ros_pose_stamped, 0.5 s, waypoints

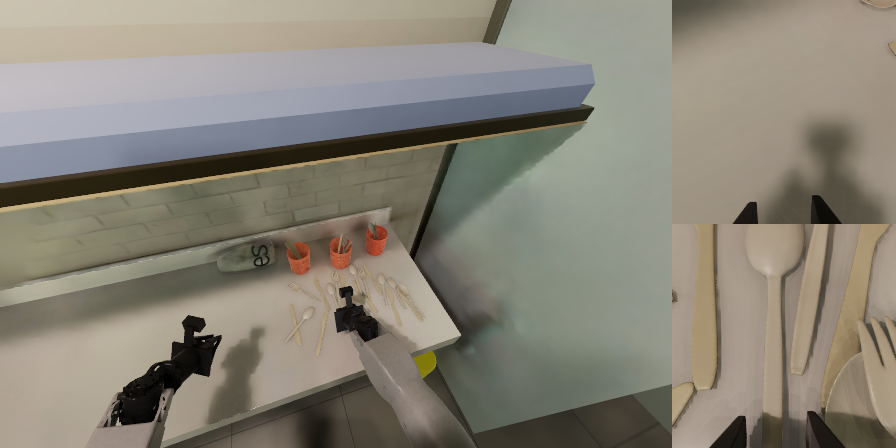R 557 39 17, 63 32 -71, 32 -94 -14, 25. L 408 396 162, 76 -15 -64, -19 -98 0, 22. Base. Camera 157 61 849, 72 0 -70, 0 -100 0
right_pose: {position: {x: 0.5567, y: 0.0389, z: 0.0174}, orientation: {x: -0.915, y: -0.126, z: -0.362, w: 0.124}}
right_gripper: {position: 0.0246}
left_pose: {position: {x: 0.4077, y: 0.3957, z: 0.1623}, orientation: {x: 0.901, y: -0.089, z: 0.423, w: 0.040}}
left_gripper: {position: 0.0216}
base: {forward: 0.0000, left: 0.0000, turn_left: 0.000}

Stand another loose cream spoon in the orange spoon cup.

right_pose: {position: {x: 0.5590, y: 0.0386, z: 0.0136}, orientation: {x: -0.914, y: -0.125, z: -0.366, w: 0.126}}
right_gripper: {position: 0.0248}
left_pose: {position: {x: 0.4077, y: 0.3955, z: 0.1622}, orientation: {x: 0.901, y: -0.089, z: 0.424, w: 0.040}}
left_gripper: {position: 0.0235}
base: {forward: 0.0000, left: 0.0000, turn_left: -0.001}
